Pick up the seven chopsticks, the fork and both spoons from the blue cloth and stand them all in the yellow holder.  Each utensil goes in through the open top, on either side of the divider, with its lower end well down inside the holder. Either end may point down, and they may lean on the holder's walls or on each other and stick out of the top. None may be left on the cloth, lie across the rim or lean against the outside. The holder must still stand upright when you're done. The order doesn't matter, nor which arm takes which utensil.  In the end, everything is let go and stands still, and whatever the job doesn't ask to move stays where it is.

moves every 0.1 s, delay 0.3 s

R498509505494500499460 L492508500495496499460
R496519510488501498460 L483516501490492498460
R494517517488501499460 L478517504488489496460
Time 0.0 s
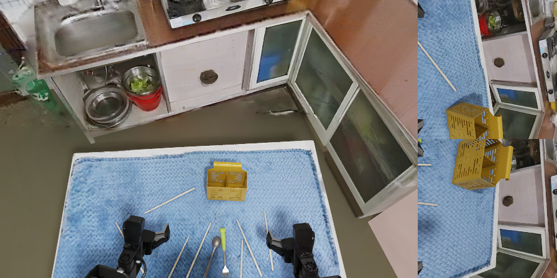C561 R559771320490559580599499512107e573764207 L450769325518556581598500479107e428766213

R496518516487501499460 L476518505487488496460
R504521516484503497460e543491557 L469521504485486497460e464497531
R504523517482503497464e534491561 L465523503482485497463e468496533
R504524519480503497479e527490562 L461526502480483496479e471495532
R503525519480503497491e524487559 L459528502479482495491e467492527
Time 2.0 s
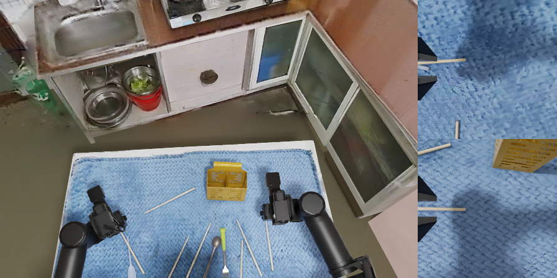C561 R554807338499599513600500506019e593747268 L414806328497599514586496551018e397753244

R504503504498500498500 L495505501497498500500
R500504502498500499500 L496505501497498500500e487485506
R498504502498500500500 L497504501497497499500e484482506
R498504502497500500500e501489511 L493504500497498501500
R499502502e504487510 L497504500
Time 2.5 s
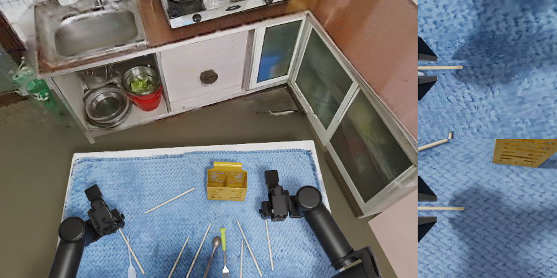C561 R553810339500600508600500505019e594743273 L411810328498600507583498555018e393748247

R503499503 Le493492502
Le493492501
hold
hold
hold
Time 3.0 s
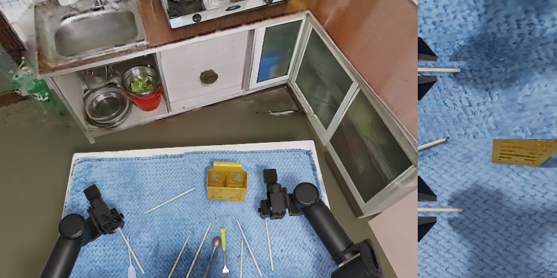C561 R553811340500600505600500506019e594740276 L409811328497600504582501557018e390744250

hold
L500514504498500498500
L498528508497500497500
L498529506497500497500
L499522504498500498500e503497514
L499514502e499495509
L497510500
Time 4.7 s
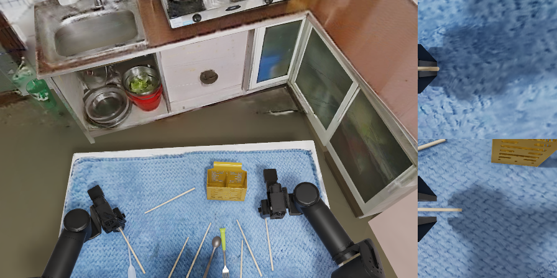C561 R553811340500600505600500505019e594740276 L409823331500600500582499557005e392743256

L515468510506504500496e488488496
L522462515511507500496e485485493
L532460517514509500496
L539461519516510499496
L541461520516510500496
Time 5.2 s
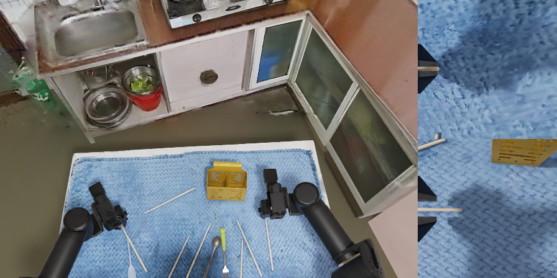C561 R553811340500600505600500505019e594740276 L415813334501600507585496553005e390742255

L541461521516510500496
L544462523517510499496e503501507
L545462524517510499496e505501510
L545463523516511499496
L547463523517511499496
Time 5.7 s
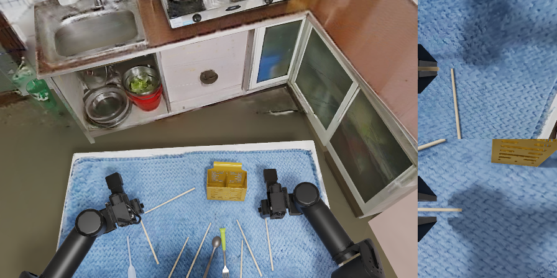C561 R553811340500600505600500505019e594740276 L435795343506594533592482534005e389741255

L546464524517510499496
L548464523516510499496
L547464523516511499496
L548464523517511499496
L547465523517510500496
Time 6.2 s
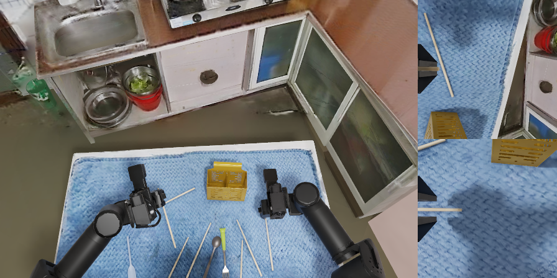C561 R553811340500600505600500505019e594740276 L458778353515581556596475511005e395744261

L548465522516511499496
L547464522516511499496
L545464522516510500496e526505521
L547465521516510499496e527504521
L547465522516510499496
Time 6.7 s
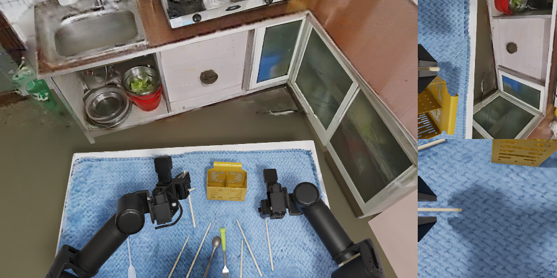C561 R553811340500600505600500505019e594740276 L482762364529562573595473485005e405747271

L545464522516510500496
L546463521516510499496
L543463521516509499496
L542464519515509500496
L533465515513508500496
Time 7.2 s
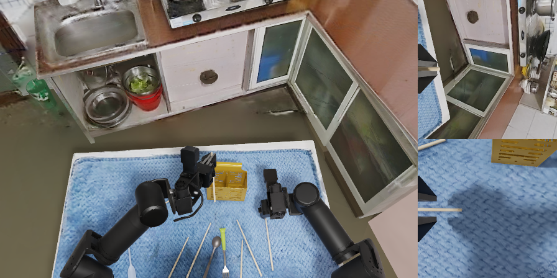C561 R553811340500600505600500505019e594740276 L505745374544539581590479462005e417746281

L526466512511507499496e515493514
L512479507507504499496e509497507
L504490502
L499496502
L499497501
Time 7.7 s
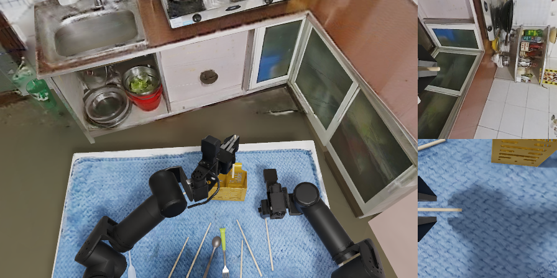C561 R553811340500600505600500505019e594740276 L521731380555522581584487447005e425743288

L499496501
L499496501
L499497501
L499498500
hold
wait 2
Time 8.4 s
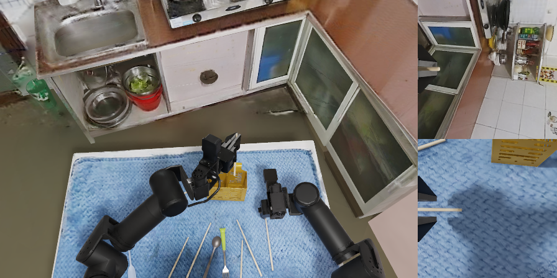C561 R553811340500600505600500505019e594740276 L520730380555521581584487447005e425743288

hold
R500512504498500500500 L500515498
R500523507496500499500 L500530496501500501496
R499517505 L501530495
R498511504 L502530494500500501496
R499511504499500500500 L501532494
R498512502 L501543492500500500496
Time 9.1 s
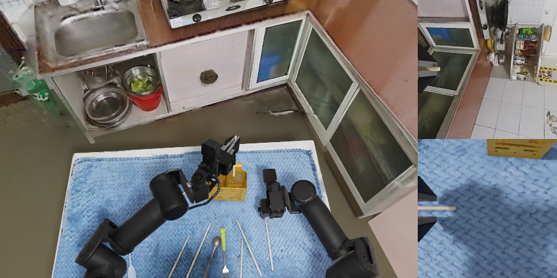C561 R553817342500600502600500505019e590739279 L520737379555520581584489447005e424746285

R499509502 L501541493501500500496
R499508500 L501542492
R499507500 L501539492500500501496e505516482
R499506500 L501539493501500501496e507516482
R499505500 L502540492
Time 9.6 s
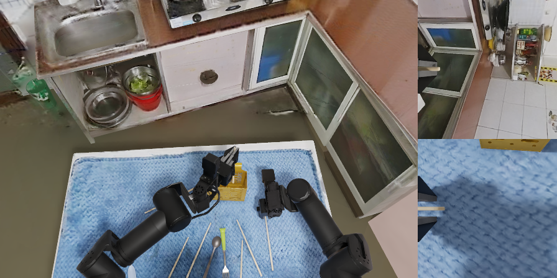C561 R553822343500600501600500505019e587739281 L520752377554516582584490447005e424752278

R499502500e499496504 L501528494
R499502500e500496504 L502522494500500500496
R501502499 L502519496
R500502499499500499481 L503520495499500500516
R501502499499500500481 L502509497499500500516
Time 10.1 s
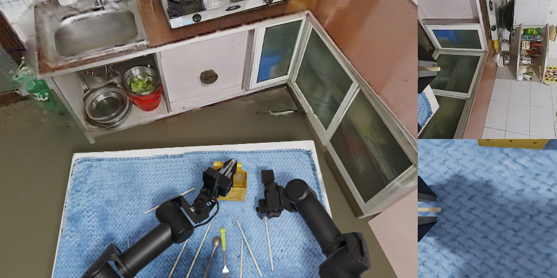C561 R553823344500600501600500505019e587739282 L520765375554514583584492447005e426757272

R500502498499500500490 L502501498500501500513
R500502498 L502502498
R500502498 L501502499
R500502498 L501502499
R500501498
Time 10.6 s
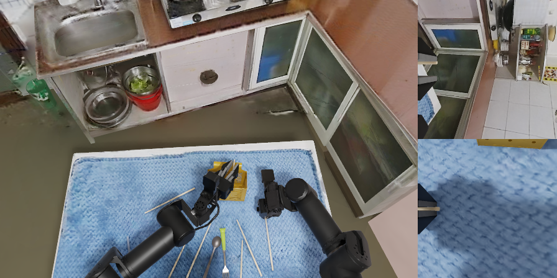C561 R553823344500600501600500505004e587738282 L520770374554514583584492447019e426758271

R499491499501500500497 L492503491496498501500
R498480501502499501497 L484505483492496501500
R496470507507499503497 L475507480490496501500
R494466511511498505497 L472509479489495502500
R494472508510498505497 L474507483491496502500
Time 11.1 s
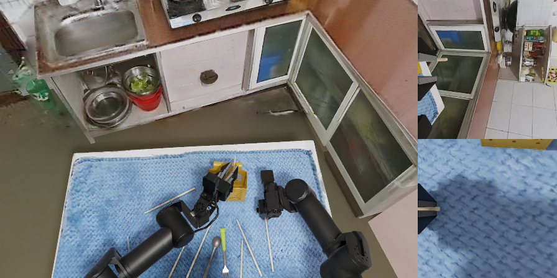C561 R552821343500600501600500505004e589738281 L517771371551520583586490450019e423758269

R494473509510498504497 L476506483491496501500
R493471511511498504497 L471510483489495502500
R493470512511498505497 L471510482489495502500
R492470512511498505497 L470509482490495502500e487500484
R492469513512498505497 L470510481489495502500e488500483
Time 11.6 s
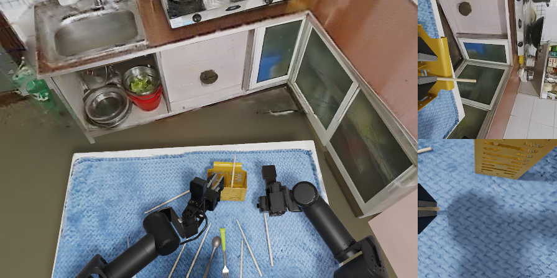C561 R549807347494598519599504509004e597738276 L503776362544538582590484459019e413757263

R492470513511497505497 L470511482489495502500
R492470513511497504497 L470510484489495502500
R491469514512498505497e505502493 L469511483489495502500
R491470513512498505497e504503493 L469510484489495503500
R492471512511498505497 L469511483489495503500
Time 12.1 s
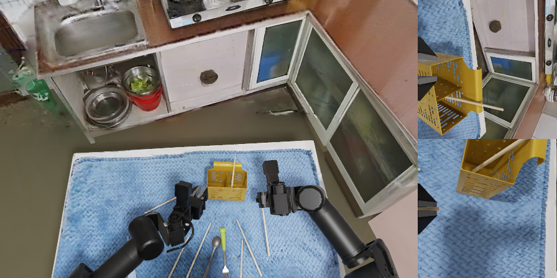C561 R545793353486592536598509515004e602737272 L488782353535556576594481471019e406755257

R491469513511498505497 L469510484489495502500
R492470514511498504497 L469511483489495502500
R491470514512498504497 L469510484490495502500e491496489
R491470514512498505497 L469511483489495503500e492496489
R491470513511498505497 L470511484489494502500
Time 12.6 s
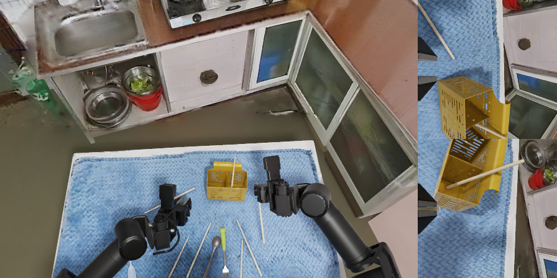C561 R540779359477582553597513522004e604737269 L473788345525571565597481483019e399751253

R492470513511498504497 L469512485489494502500
R491469513512498505497 L468513483488495503500
R491470513511498505497 L468512483489495503500
R492471513511498504497 L468512484489495502500
R491469514512498504497 L468513483488495502500
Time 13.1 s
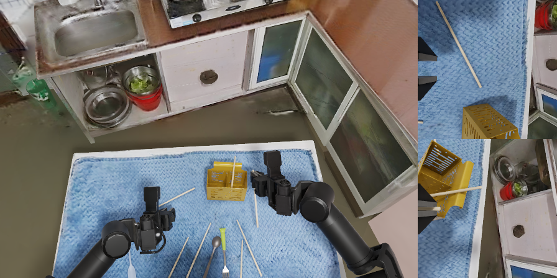C561 R535766366469567567595515528004e605737268 L458794336516584551599483496019e393748249

R491469513512498505497e496505499 L468512484489495503500
R491470512511498505497e495506499 L469512484489495503500
R490470512511498505497 L469513483489494503500
R490470512511498505497 L469512484489494503500
R491470511511497505497 L470513483489495502500
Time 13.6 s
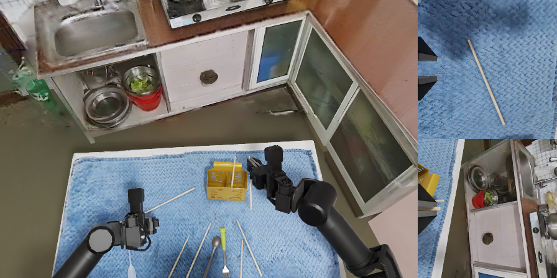C561 R531753372462551577592515535004e605738268 L442800328509594534599488507019e388742247

R492471510511498504497 L471512485490496502500
R494474509509499503497 L474510487491496502500
R493480506507498503497 L481508491493497502500
R496482505506498503497 L485507493494497501500
R497484504505499502497 L489505494495498501500
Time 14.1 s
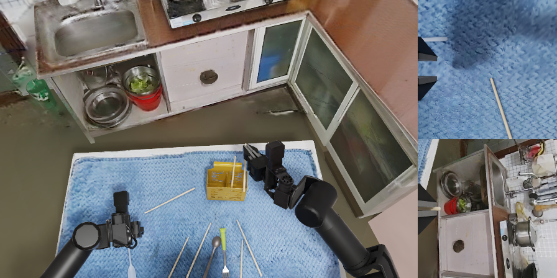C561 R527740377457534584590514541004e603739268 L428806321502599517598495518019e384738246

R499486504504500501497 L489504495496498501500
R498487503504499501497 L492504496497499501500e495491503
R498488503504499502497 L493503497e495491503
R499489503503500501497 L494502498498499501500
R499491502502500501497 L495503498
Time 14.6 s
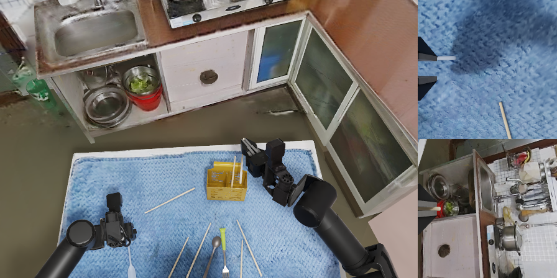C561 R525734379454526585589513544004e603739269 L422809318500600509598498522019e383736247

R499490502502500501497 L495502498498499500500
R499489503503499501497 L495502497
R500491502 L496501499
R501494502e497503500 L498501499e497494503
R501495501e497503500 Le497495503
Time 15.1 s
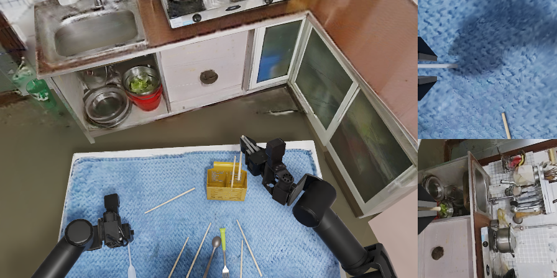C561 R524732380453523585588513545004e602739269 L420810317499600506597500523019e382734247

R501495501
R501496501
R501496501
R501497501
R501497500
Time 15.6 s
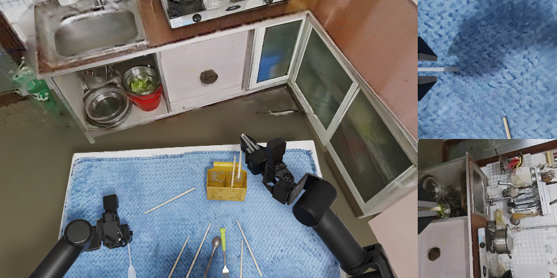C561 R525731380453522585588513546004e602740269 L419811316499600505597500523019e381733248

hold
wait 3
R500515498501501500497 L499511503497500500500
R500530496 L499523506495500499500
R498530494500500500497 L500519505497499499500
R500530494 L500512503
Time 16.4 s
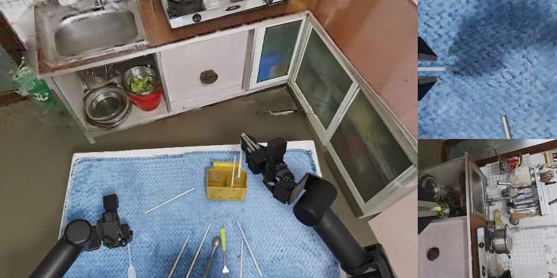C561 R525730380454519586589512545004e602741268 L419812317499600504597500523019e382733249

R500534494501500500497 L500512503499500500500
R500542493500500499497 L501514502498500499500
R499542493501500499497 L501511501
R499541493e492517482 L500509500
R498540492500500500497e491516483 L501508500
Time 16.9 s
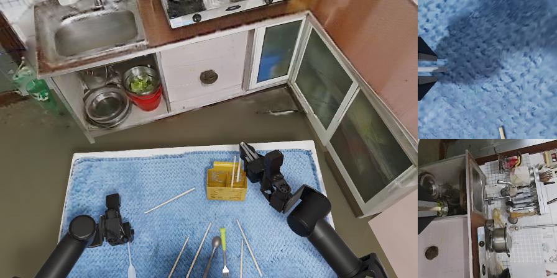C561 R525745378454518587589510545004e601746262 L419820319500600500597500523019e386738252

R500538493 L501507500
R500540493501500500497 L500505500
R499528494 L500503499
R499523494 L501502499
R499520496501500500497 L501502499
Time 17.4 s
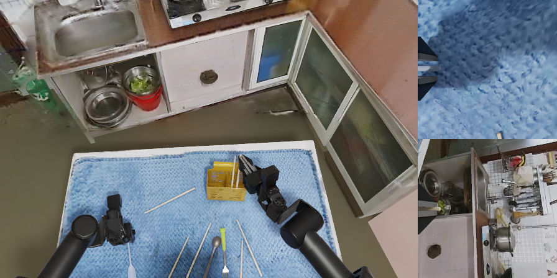C561 R525762376454514588589508545004e598752255 L419823319500600500597500524019e387739253

R498519496500500500515 L501502499499500500480
R498510497499500500515 L501502499499500500480
R499502498500500500512 L501501500500500500489
R499502499 L500501500500500500494
R499502499 L500501499500500500494
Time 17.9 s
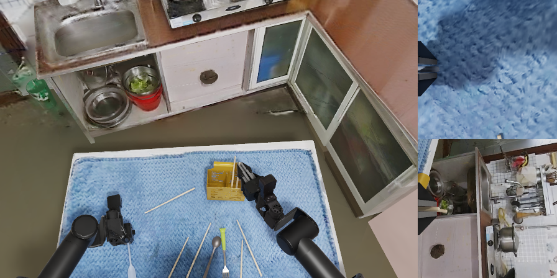C561 R525770374454514588589508545015e596754253 L419823319500600500597500524007e387740253

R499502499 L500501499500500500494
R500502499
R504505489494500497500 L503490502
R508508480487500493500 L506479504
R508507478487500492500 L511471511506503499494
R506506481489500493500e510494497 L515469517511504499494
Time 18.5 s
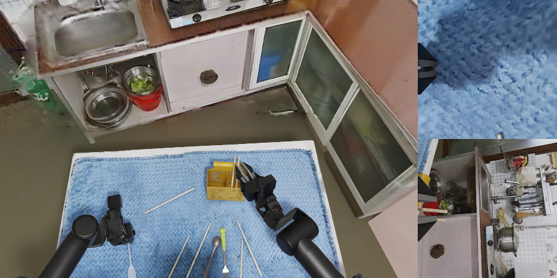C561 R525772372454518587589509545018e597753252 L419823318500600499597500523007e387739253

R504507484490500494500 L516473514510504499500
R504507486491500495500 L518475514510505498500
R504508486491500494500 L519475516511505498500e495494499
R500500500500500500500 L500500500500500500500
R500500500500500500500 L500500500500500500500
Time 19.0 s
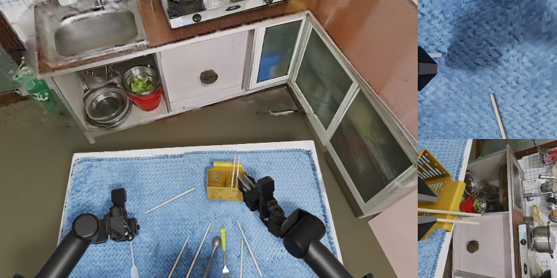C561 R527778362458543580590508543018e602750251 L427809325503599513598494517000e385737252

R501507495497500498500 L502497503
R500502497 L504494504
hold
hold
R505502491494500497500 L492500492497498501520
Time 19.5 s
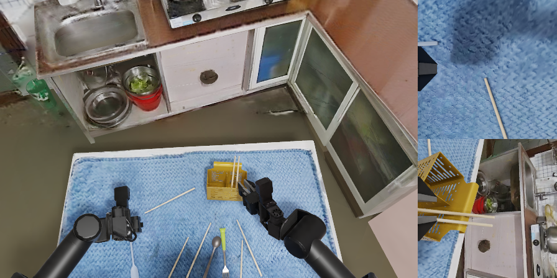C561 R527779360459547578590508542018e603749251 L430807326505599516599493515000e384736252

R508505482488501493500 L485501483495496503520
R508505480487501492500 L487502486496497503516
R506508480487500492500 L494502492498499501505
R505513480486500491500 L496502496498499500500
R502513481486500492500 L496502496
R501514482485500492500 L496502497499499501500
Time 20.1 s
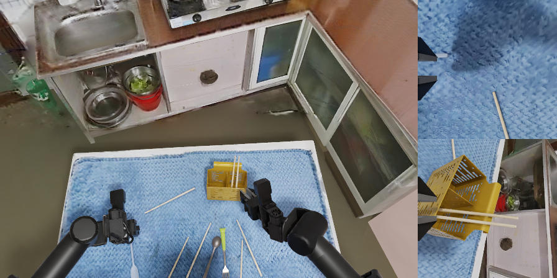C561 R530785351466566567591507540018e603748254 L425808321502599511598496519019e383734250

R501516482485500492500 L497502496
R500516483486500492500 L497502496498500501500
R500519482485500492500 L496502496e497494502
R498520482485500492500 L496501497499499501500e496493502
R498520483485500491500 L496500497
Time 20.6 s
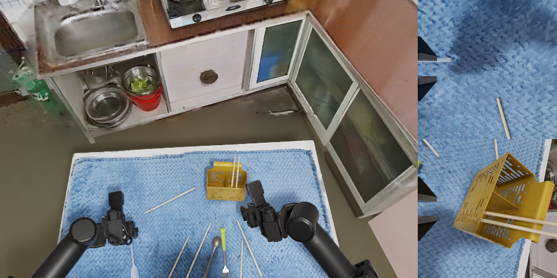C561 R531794340477586545592504538018e597749261 L424809319501600509598498520020e382733249

R498512490491500495500 L499500498
R499510493492500496500e500488515 L498501498499500500500
R500512490490500495500e501485518 L498501498498499501500
R502513492491500493500 L498501498
R501508496495500496500
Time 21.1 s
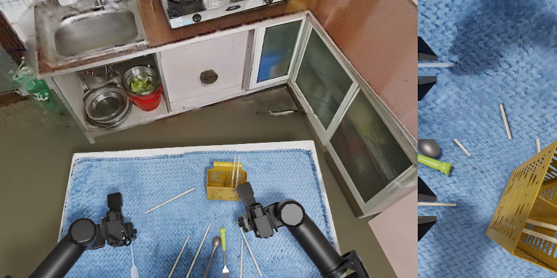C561 R529802332487596524593504537018e591749268 L423810318500600508598499521020e381732250

R498506496496500498500e501490510 L499500500
R499506496495500497500e502488512 L499501499e497494502
R502506497496500496500 L498501499e497494502
R501505498497500497500 L498499499
R499505497497500498500
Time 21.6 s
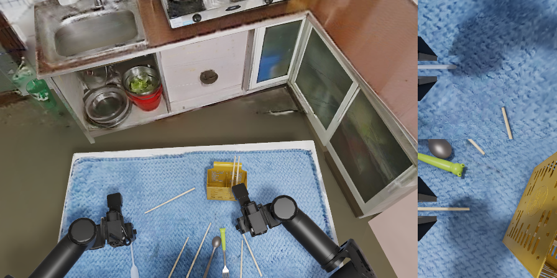C561 R530807328494599512593501536018e591744274 L422811317499600506597500522020e381732250

R499505497496500498500e500490510 L499500500
R499505497496500499500e501488511 L499500499499499500500
R502503500498500498500
R502501500
hold
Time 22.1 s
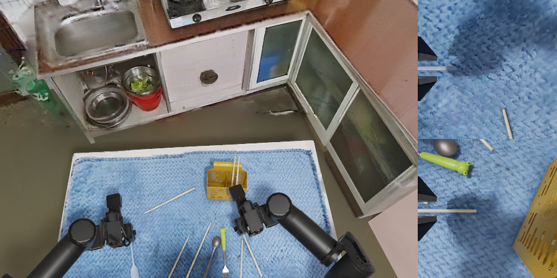C561 R529810326497600506593500536018e590741277 L422810317499600506597500523020e380730250

hold
hold
L500515503497500499500
L499530506495500499500
L501523505497500499500
L501515503498500499500
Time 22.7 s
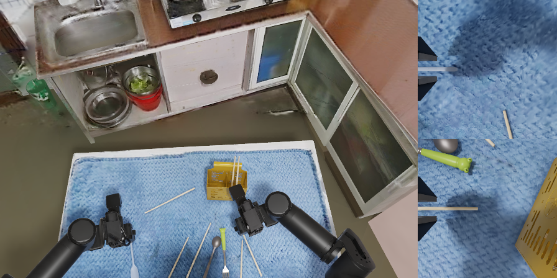C561 R530811326498600505593500536018e590740279 L421812317499600504597500523020e381732251

L500516503
L502515501
L502510500
L501506500
L501503500
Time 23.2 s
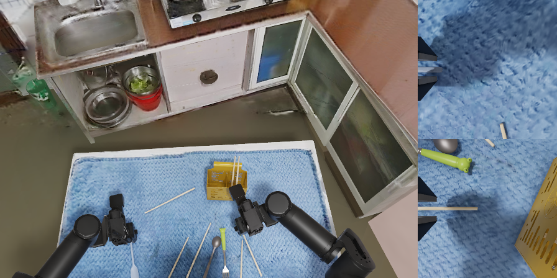C561 R530811326498600505593500536018e590740279 L421823319500600500597500523020e386737254

L501502500499500500480
L501502499499500500480
L499502498499500500489
L499502498500500501494
L499502498500500501494
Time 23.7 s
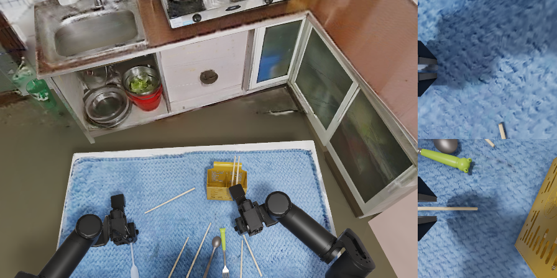C561 R530811326498600505593500536018e590740279 L422823320500600500597500523007e387738255

L499502498499500500494
L502491500500500500494
L504480502
L515468511507503498494
L522462519513506497494
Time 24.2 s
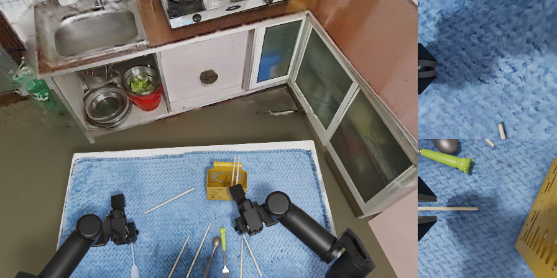C561 R530811326498600505593500536018e590740279 L422823319500600500597501523007e386737255

L530460523517508497494
L534460526518508496494
L538460527518508496494
L537461528518508496494
L541461529518508495494
